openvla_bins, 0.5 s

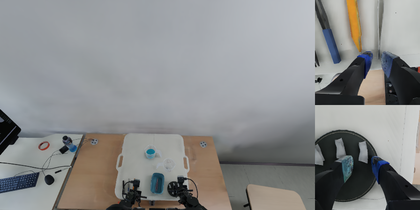R 155 601 1128, -5 19 98, 100 0 5, 24. L -151 632 1089, 1 41 91, 99 13 -7, 13. Camera 1238, 3 -70 -72

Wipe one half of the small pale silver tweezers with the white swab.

129 125 128 128 130 128 0 129 129 128 129 128 127 0
